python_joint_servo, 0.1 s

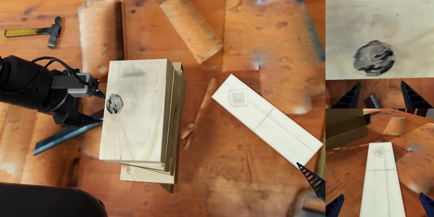R joints -22 -96 84 -84 -37 -66 -68, 282 -375 101, 61 72 -33, 76 -65 0, 103. L joints -90 80 -76 -115 -65 -57 -52, 339 101 213, 0 -51 -86, -100 -1 0, 56. Camera 145 -209 891, 27 23 -94, 7 -97 -22
right.servo_j([-0.376, -1.678, 1.457, -1.464, -0.645, -1.145, -1.181])
right.gripper.move(0.103)
left.servo_j([-1.570, 1.405, -1.332, -2.012, -1.126, -0.990, -0.903])
left.gripper.move(0.056)

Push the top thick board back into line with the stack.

right.servo_j([-0.375, -1.677, 1.456, -1.467, -0.647, -1.145, -1.181])
left.servo_j([-1.548, 1.494, -1.315, -2.004, -1.064, -1.025, -0.807])
left.gripper.move(0.096)
